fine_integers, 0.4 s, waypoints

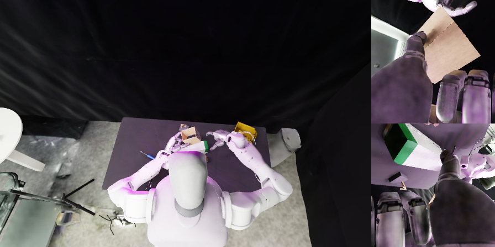R 446 -139 161, -11 43 -90, -97 -25 0, 91, tips -58 -45 198, -57 -155 198, -25 -78 97, -4 -80 91, 14 -84 82. L 443 20 210, 19 -97 12, 98 19 -1, 69, tips -51 64 196, -54 151 195, -22 83 95, -3 85 90, 15 90 78. Camera -93 -1 1357, 50 3 -87, 4 -100 -1
44598,-13871,16105,-22247,17289,5174,9077,-5768,-4549,19835,-5700,-15492,19836,-2543,-7839,9686,-443,-8001,9052,1410,-8442,8180,44295,2019,20960,9815,12045,-11193,6941,-5114,6430,19569,-5363,15090,19504,-2223,8332,9542,-309,8494,8962,1531,8999,7813

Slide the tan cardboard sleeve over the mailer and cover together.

46002,-9805,19086,-18508,14255,10290,9380,-5768,-4558,19837,-5691,-15467,19843,-2543,-7839,9686,-439,-7992,9062,1403,-8456,8169,44299,2036,20971,9821,12041,-11191,5548,-5114,6428,19569,-5343,15039,19510,-2223,8332,9542,-309,8494,8962,1531,8999,7813
